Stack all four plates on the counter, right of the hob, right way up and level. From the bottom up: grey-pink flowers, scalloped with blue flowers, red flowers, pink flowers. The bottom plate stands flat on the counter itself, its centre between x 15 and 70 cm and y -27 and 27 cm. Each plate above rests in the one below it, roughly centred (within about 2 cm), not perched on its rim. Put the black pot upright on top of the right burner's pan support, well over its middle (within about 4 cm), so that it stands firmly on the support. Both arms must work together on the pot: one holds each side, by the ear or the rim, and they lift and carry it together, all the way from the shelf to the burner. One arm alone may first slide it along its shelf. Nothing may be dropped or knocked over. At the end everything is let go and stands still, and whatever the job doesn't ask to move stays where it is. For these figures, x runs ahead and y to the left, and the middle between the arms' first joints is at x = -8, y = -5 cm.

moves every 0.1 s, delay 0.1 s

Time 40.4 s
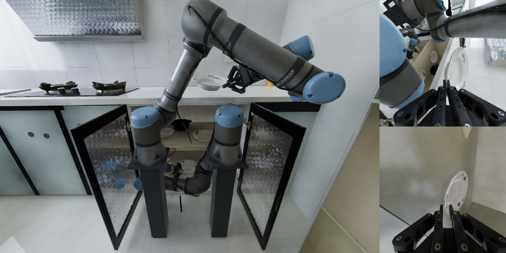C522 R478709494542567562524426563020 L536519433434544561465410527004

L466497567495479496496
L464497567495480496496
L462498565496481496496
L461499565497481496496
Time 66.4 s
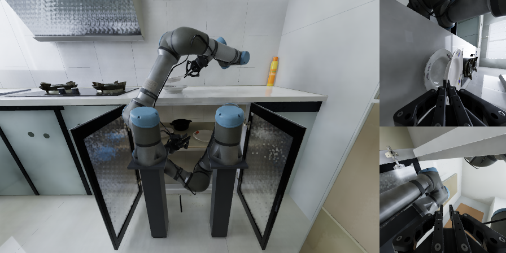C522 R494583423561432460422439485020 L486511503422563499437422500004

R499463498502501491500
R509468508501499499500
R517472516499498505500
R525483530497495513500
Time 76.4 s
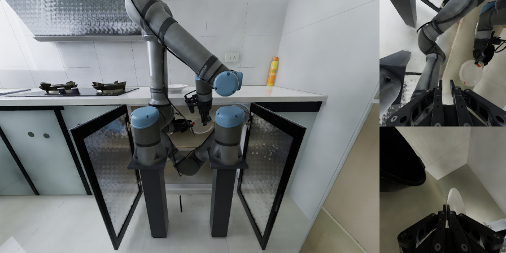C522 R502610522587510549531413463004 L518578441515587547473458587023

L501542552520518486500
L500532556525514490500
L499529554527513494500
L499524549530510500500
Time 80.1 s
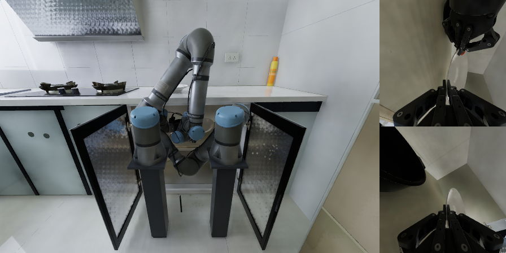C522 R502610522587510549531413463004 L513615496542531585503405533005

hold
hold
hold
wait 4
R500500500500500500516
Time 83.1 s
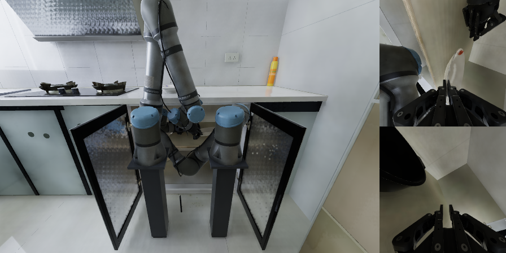C522 R502610522587510549531413463020 L517603466551565557504432573005

L482461445461491490495
L478460446461491489495
L476455450464490489495
L477450455466491488495
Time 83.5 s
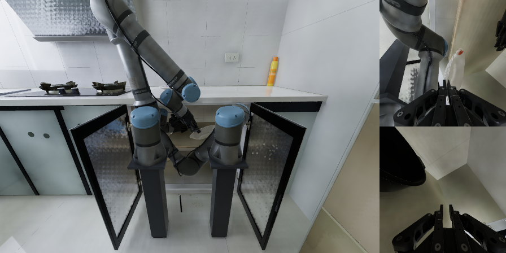C522 R502610522587510549531413463020 L511589447556578527488475596005

R504498488498502497500 L483449463473493490495
R508496476497505494500 L487451469478496491495
R514490455495509488500 L493454473486500494495
R517486445495512485500 L495454474489503495495
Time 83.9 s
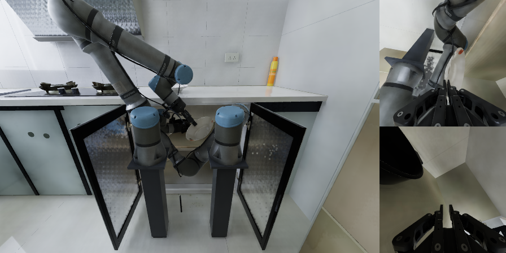C522 R504609515590506544524410464020 L504569432565576504479512597004

R518479434495515481500 L499453475494507496495
R517474433496516481500 L500452475496509495495
R512467432498518481500 L503447475502513494495
R509464433500520482500 L505443475505515492495
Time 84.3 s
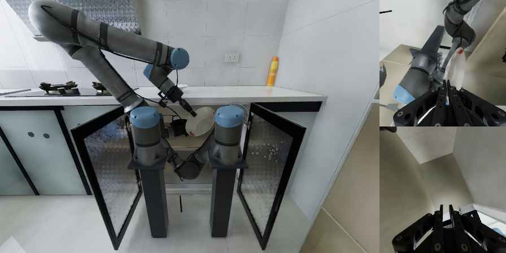C522 R511600491596485525494406467020 L504552423570571494490518598004

R502461434501521482500 L508435477509518490495
R497460434502521482500 L509430479511519488495
R495474459501513488500 L507453487509513492495
R498489482501506495500 L503479494504506497495
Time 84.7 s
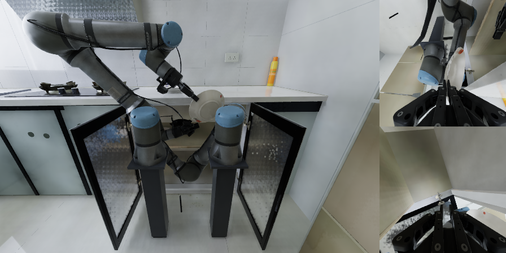C522 R511586468594465501467411469020 L508529416576563486514505599004

hold
hold
hold
hold
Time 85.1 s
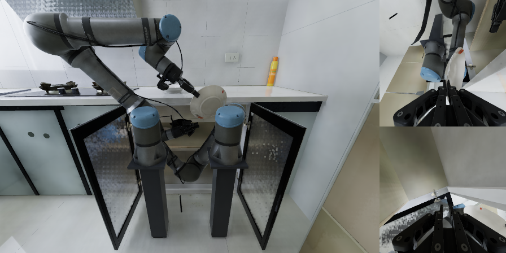C522 R511586468594465501467411469020 L508529416576564486514505599004

R495485477501508493500 L502479498505504496495
R490470453503515487500 L504459496510509492495
R484461435504521481500 L505453497512510491495
R482464434505520481500 L502464500510507494495
R478471435505519481500 L500474505508503496495
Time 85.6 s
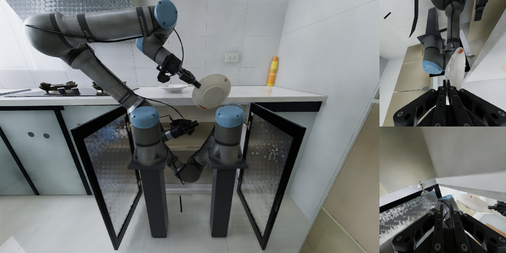C522 R508576452585451482448419474020 L509517415579559486523493597004

R476477436506518480500 L499475509509502497495
R474490445505515481500 L497478514509500498495
R473499454504512481500 L496479516510499499495
R475513469502506487500 L494484520510497500495
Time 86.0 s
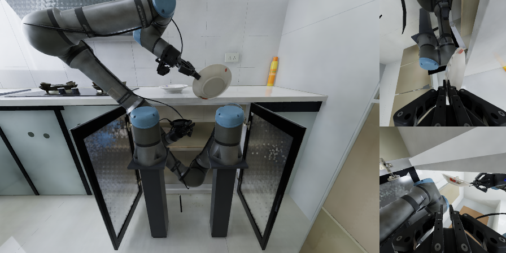C522 R499569428563433460423438483020 L508507419581558492524479595004

R477521478501503490500 L493486521510497501495
R488531492499500499500 L491490523510496502495
R497535499498500505500 L491492524510496503495
R504537505498499511500 L490495524510495503495
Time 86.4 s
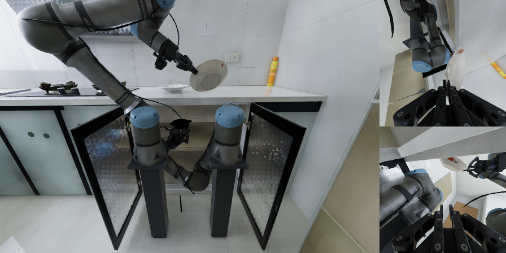C522 R494579423559431459420441485020 L505503427580560503520468593004

R505536505498499511500 L489496525509495504495
R505536505498499511500 L487497526510494504495
R505535504499500511500 L485498530510493505495
R504536503500500511500 L479500539514491508495
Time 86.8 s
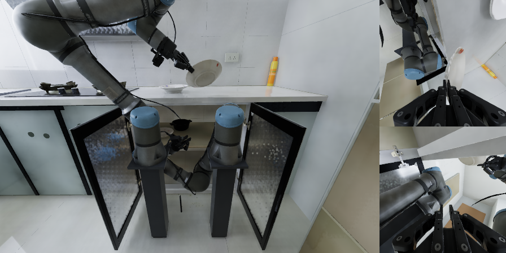C522 R496592425569439461430430486020 L500501436576563517516457589004

R503536503500500511500 L473502547516489510495
R502541503500500512500 L465505557519487515495
R501545502501500514500 L460508562520485517495
R499548501502500514500 L456511565519485520495
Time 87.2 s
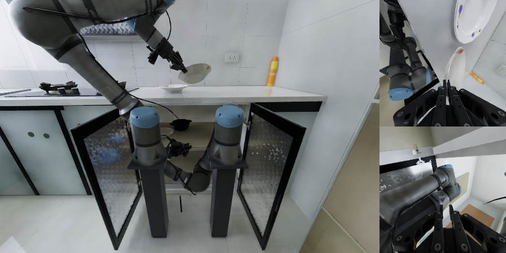C522 R497607426577451460442420486020 L488503455560568542511441580004

R498547501502500514500 L455513564517485520495
R496545502502499513500 L455517559514485521495
R496544502502499513500 L457517553513486520495
R495542502503499512500 L464516539509490517495
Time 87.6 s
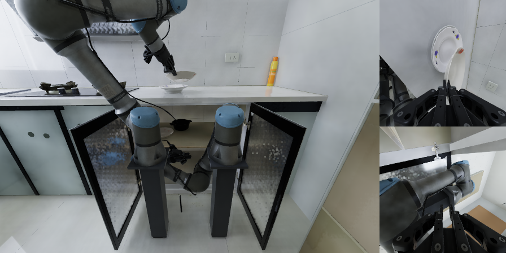C522 R496624426585466460456411484020 L471508477531570564514430570004

R494541502503499512500 L471513530506492514495
R494536502503499510500 L485507515503496507495
R494532502502499509500 L494504507501498503495
R496519501501500505500
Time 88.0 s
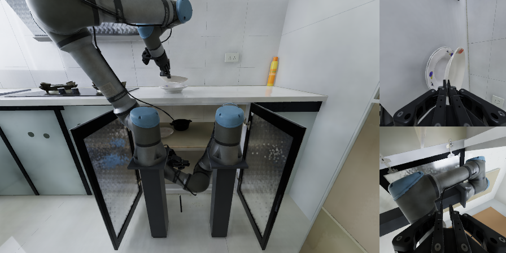C522 R494637427589479459469407481020 L464511484518569570518428567004

R498508501
hold
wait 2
L498509499503502497495
L496519499505503494495
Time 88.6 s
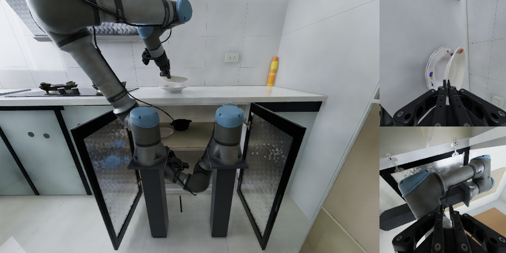C522 R493640427589481459471406480020 L464512484519569570518428567004

L495524499506504494495
L496522500505503495495
L498516499504502498495
L498513499
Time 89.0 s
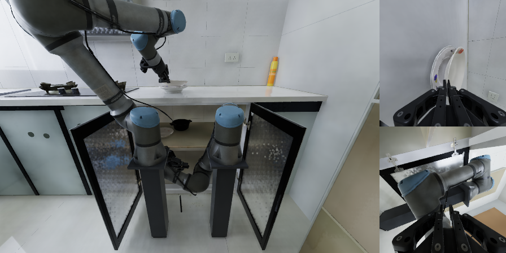C522 R493639427589481459471406480020 L462520484526562574515422561004

L500509500
L499510501
L500507500
L500504500
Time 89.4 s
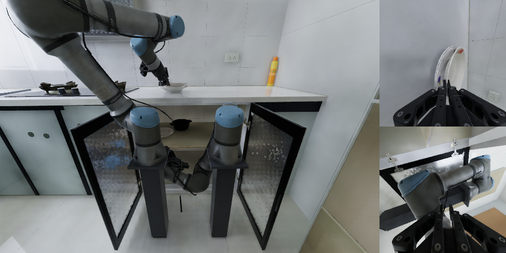C522 R493639427589481459471406480020 L462523484526562574516422560004

hold
hold
hold
L500501500500500499514
L500501500500500499507
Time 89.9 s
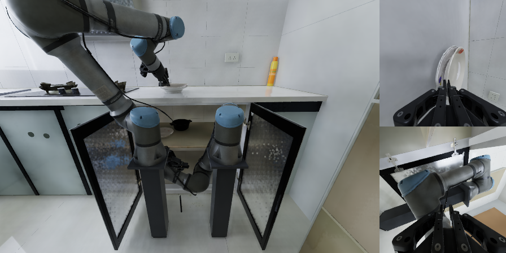C522 R493639427589481459471406480020 L462523484526562574515422560004

L500501500500500500507
hold
hold
hold
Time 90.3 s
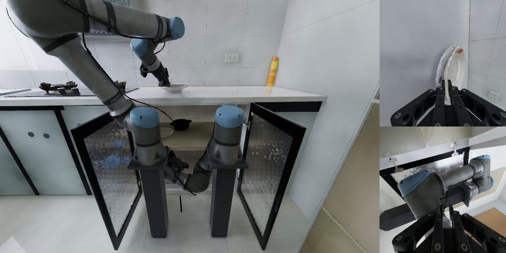C522 R493639427589481459471406480020 L462523484526562574516422560011

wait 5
L499497495499500500500
L498494491497500500500
L495490484494500501500
L494487480492500502500
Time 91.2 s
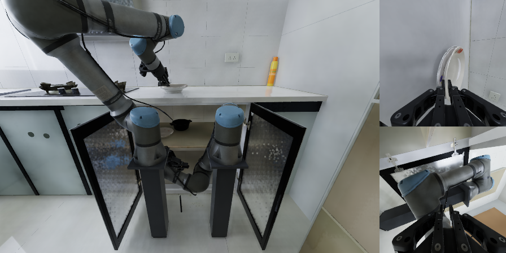C522 R493639427589481459471406480020 L462522481526564572516424563011

L493485477490501503500
L493485477490500503500
L492486483490500503500
L493488489492500503500
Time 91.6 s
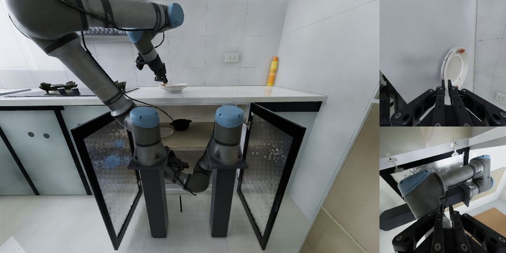C522 R493639427589481459471406480020 L459517473524574563518433572011

L495492496495500502500
L498497498
hold
hold
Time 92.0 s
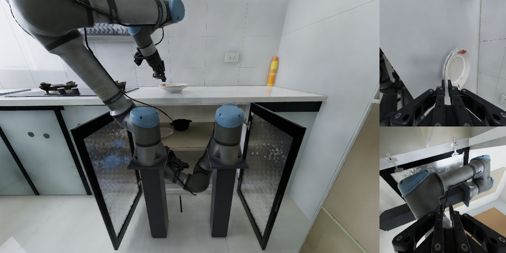C522 R493639427589481459471406480020 L458515472523577560519436575011

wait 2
L515495514509502498508
L530490528518504497508
L553486539532506493508
L563485538538506491500
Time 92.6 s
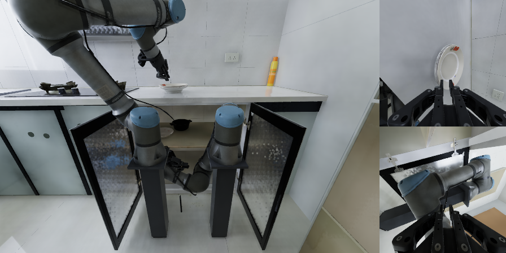C522 R493639427589481459471406480020 L467512480527563573520422560019

L571486527541504488500
L568488517538500487500
L564493497531495484500
L559497485525491482500
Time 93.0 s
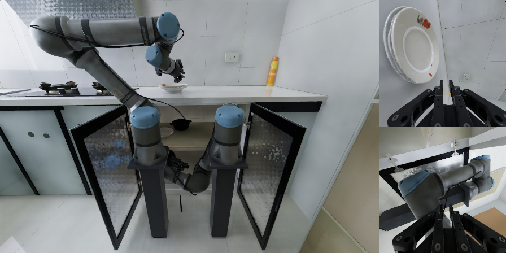C522 R493639427589481459471406480020 L492507488534516593507401515019

L550505465514489483500
L539511456506488485500
L529518445496489489500
L520523444490489492500
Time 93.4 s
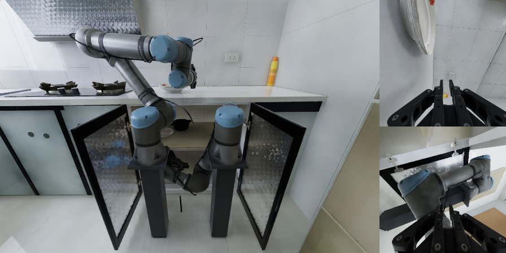C522 R493639427589481459471406480020 L508510474522499598486401502019

L512528445486490494500
L508529447484490495500
L504528455483492497500
L502527462485493498500
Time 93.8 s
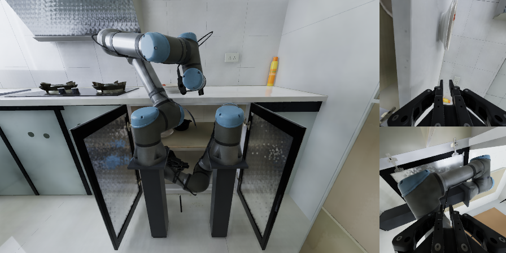C522 R493639427589481459471406480020 L512520455510517598478404519019

L499527470486493499500
L498529473486492499500
L496531478486492500500
L496533480487492499500
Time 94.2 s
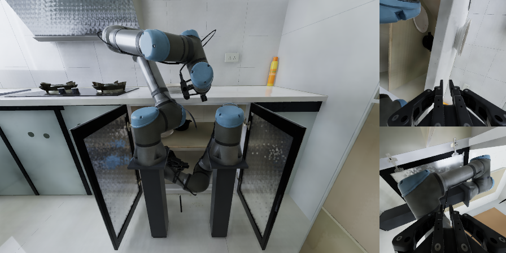C522 R493639427589481459471406480020 L512530445502534594473409533019

L494535485487491500500
L494537488488490500500
L492539494488490500500
L491540496488490500500
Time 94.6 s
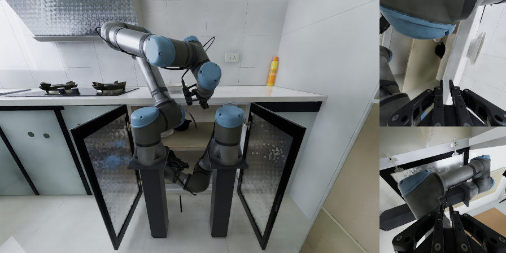C522 R493639427589481459471406480020 L510544440492548587468416543019

L488545502487489500500
L486549505487488500500
L484552511488488499500
L483551513488488499500
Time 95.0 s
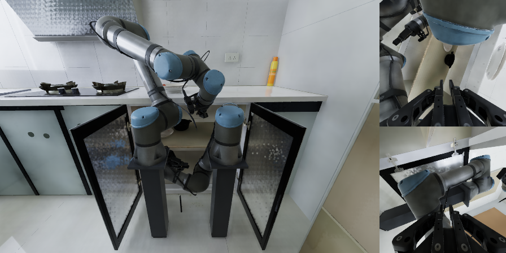C522 R493639427589481459471406480020 L507558441482560578462423551019

L479553521489487499500
L476556527489486500500
L471557538492486501500
L470555543493487501500
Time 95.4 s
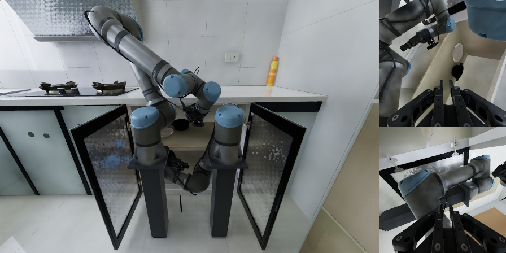C522 R493639427589481459471406480020 L498580450469572563451432554019

L466551548497489503500
L464547549500492505500
L460544550503496509500
L458542550505499511500
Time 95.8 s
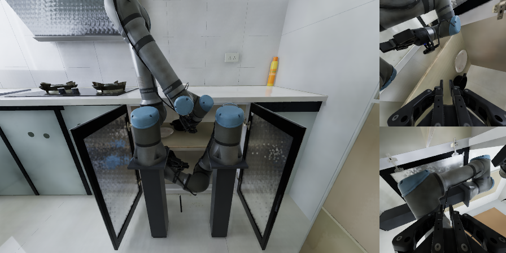C522 R493639427589481459471406480020 L485598468459570558449430549019

L457539552505500513500
L457536553506499513500
L461530554503494510500
L466525554501490506500
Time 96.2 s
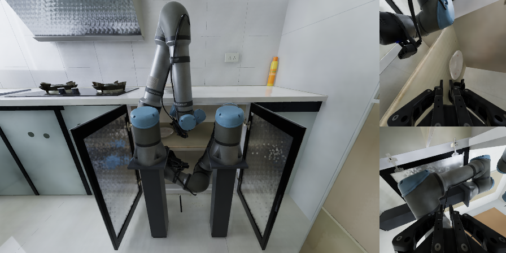C522 R493639427589481459471406480020 L469612486447559561460419543019

L474516545499489502500
L479511535499491501500
L490504517500496500500
L496502508
